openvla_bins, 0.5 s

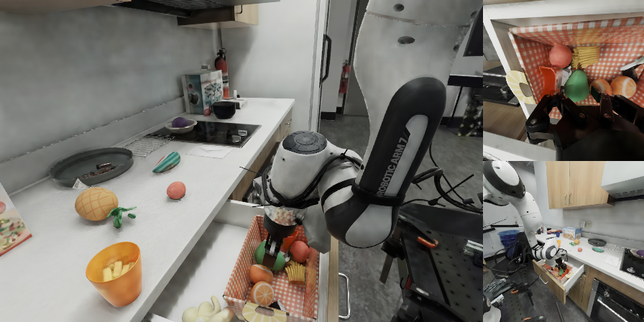R 74 232 609, -9 77 63, -31 58 -75, 68. Camera 577, -4 -90 -44

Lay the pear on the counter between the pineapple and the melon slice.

134 132 129 128 128 128 194
